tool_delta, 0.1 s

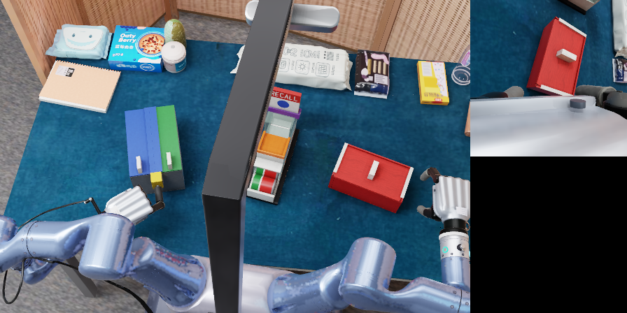R 441 1241 587, -42 78 47, 12 -46 88, 58, tips -23 68 136, -29 143 136, -29 83 76, -47 87 73, -63 88 64. L -225 1377 597, 31 94 14, 86 -34 38, 57, tips 33 71 137, 38 147 134, 36 85 76, 53 87 71, 71 91 66. Camera 1463, 0 87 48, 100 0 0

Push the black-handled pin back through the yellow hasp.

R500500500500500500506t500500500i500499500m500500500r500500500l500500500 L507502501500500500507t500500500i500500500
